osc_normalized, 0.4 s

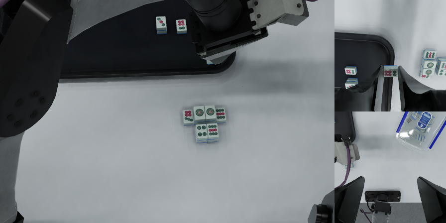R 271 -275 314, 49 0 -87, -1 -100 0, 87. L 299 -89 77, 8 -42 -90, -99 -10 -4, 22. Camera -114 -1 717, 43 -1 -90, 0 -100 1

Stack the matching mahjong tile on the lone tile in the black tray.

[0.000, 0.000, 0.000, 0.000, 0.000, 0.000, -1.00, 0.339, 0.119, -0.036, -0.012, 0.003, 0.004, 0.73]
